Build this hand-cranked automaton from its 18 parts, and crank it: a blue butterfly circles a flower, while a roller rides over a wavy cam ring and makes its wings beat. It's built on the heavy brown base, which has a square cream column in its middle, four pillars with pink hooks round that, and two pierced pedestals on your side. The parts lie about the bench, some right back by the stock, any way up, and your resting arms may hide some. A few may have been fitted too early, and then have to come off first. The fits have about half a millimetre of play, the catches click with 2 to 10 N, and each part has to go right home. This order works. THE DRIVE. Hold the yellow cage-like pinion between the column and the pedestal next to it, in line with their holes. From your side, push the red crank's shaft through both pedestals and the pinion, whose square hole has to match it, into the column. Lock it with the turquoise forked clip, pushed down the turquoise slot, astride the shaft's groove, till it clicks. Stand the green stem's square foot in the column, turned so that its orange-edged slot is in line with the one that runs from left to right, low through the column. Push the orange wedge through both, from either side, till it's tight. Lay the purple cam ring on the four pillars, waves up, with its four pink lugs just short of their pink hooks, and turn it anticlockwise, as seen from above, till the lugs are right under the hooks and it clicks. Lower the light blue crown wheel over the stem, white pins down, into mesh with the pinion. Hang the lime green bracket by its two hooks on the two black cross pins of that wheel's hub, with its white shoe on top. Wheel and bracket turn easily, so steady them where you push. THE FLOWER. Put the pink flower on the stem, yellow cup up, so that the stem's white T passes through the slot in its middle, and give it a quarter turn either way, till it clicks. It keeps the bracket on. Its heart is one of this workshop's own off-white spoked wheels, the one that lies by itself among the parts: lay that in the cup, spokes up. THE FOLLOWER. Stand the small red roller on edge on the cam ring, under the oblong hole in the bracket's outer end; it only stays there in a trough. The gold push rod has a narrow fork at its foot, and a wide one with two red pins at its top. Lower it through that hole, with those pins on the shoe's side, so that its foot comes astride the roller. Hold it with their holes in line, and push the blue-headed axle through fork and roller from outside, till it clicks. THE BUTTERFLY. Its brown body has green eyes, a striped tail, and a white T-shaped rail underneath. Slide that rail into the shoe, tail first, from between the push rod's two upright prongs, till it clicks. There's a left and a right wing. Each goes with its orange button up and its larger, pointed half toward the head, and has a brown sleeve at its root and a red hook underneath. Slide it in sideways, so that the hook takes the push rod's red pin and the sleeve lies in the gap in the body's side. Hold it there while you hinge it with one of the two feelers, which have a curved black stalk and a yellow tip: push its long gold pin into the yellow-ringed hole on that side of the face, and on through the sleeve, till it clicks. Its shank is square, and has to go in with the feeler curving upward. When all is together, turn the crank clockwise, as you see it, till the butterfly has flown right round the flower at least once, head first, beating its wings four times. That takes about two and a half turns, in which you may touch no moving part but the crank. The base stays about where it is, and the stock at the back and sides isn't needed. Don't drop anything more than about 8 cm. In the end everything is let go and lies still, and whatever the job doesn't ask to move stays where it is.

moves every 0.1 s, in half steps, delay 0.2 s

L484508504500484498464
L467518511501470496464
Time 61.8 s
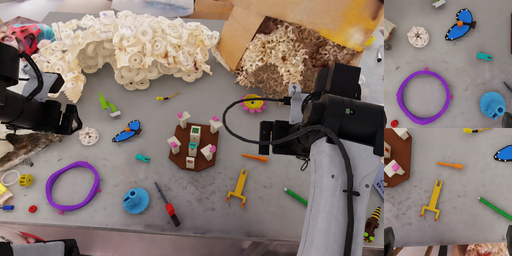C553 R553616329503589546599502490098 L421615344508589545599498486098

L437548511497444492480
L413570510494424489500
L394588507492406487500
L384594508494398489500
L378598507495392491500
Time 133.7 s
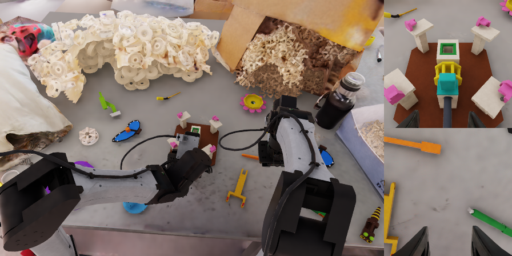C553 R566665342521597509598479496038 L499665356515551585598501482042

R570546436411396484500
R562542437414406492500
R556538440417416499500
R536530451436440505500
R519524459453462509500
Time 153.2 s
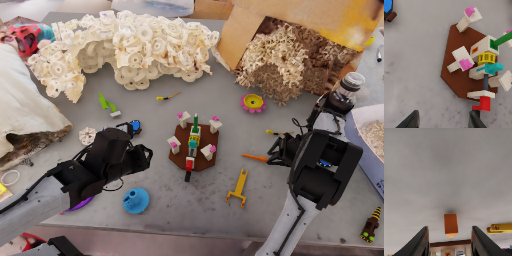C553 R568686360447584512470495405037 L466653346534566567590456499042

R497496505506500497500
R494496501
R492498497502500498500
R494498497
R498492502
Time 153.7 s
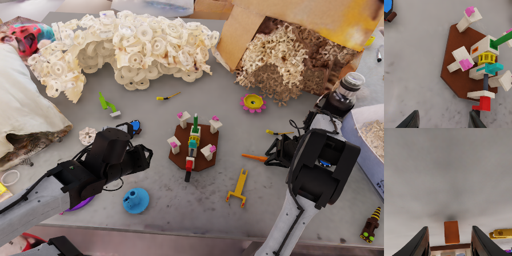C553 R567688360446583512470494405037 L466653346534566567590456499042

R501490504506500497500
R503488506505500495500
R503488508507500495500
R505488505505500495500
R505488505505502495500
R505488505506502497500
R505488503506500497500
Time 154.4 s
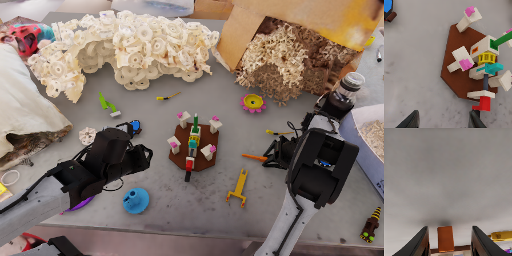C553 R565689359446583510471493405037 L466653346534566567590456499042

R505486505506500497500
R503490504
R502496500
hold
hold
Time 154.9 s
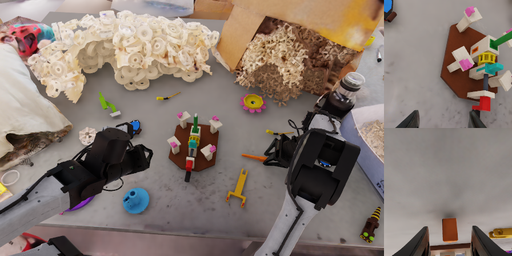C553 R566687360447584513470496405037 L466653346534566567590456499042

hold
hold
R500502500500500500491
R500502500500500500491
R500502500500500500482
R500502500500500500482
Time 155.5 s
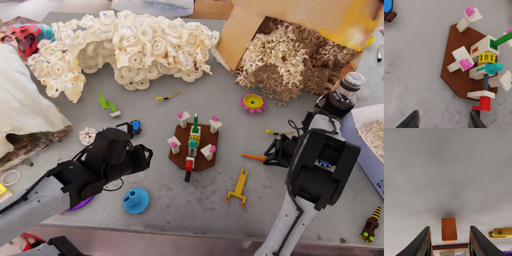C553 R566687360447584513470496405032 L466653346534566567590456499042

R500502500500500500484
R500500500500500500489
R500500500498500500490
R500500500498500500495
R500500500500500500495
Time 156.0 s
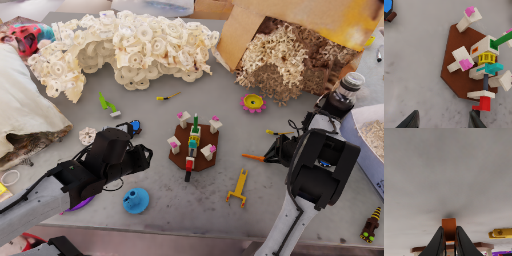C553 R566687360447584513470496405011 L466653346534566567590456499042

R500500500500500500495
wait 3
R497490494496500503490
R492480489493502505490
R483460494493502505490
R474442502497502506490
R449432525503500506490
R421426543507498507490
R396448565511494509490
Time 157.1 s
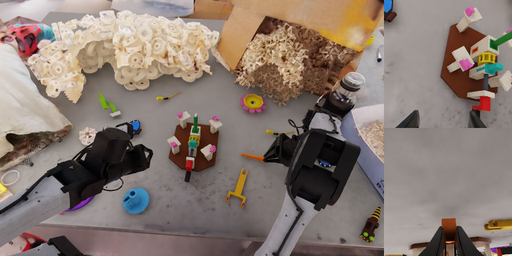C553 R564684359446583511470493405011 L466653346534566567590456499042

R383474575516492510490
R386506568512492513490
R396530563512494511490
R417536546505496509490
R434544531499498508490
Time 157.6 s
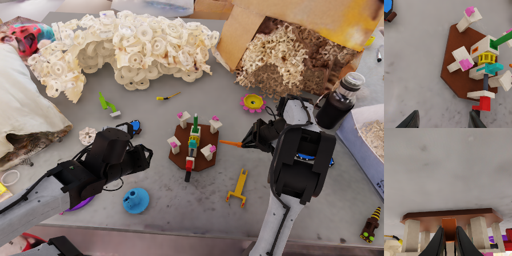C553 R544677370442580512478499403011 L466653346534566567590456499042

R456540514495500507490
R473534506495500505490
R486526500494502503490
R492524501
R492524499
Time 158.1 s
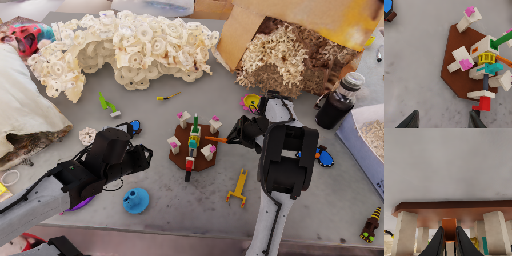C553 R533680375439579513480500402011 L466653346534566567590456499042

R492524499
R492524499
R494522499
R496518499
R498510498
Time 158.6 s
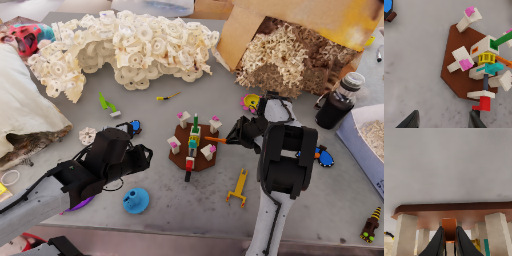C553 R533681375439578512479499402011 L466653346534566567590456499042

hold
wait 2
R496498503502498500490
R492498503
R489496506502496500490
R485496506
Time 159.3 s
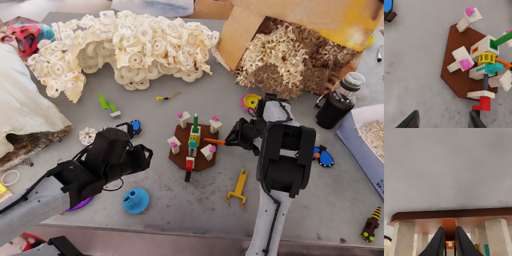C553 R532683375439578511479498402011 L466653346534566567590456499042

R485494508504496499490
R485494510504496499490
R489494512504496499490
R491494511
R495492511
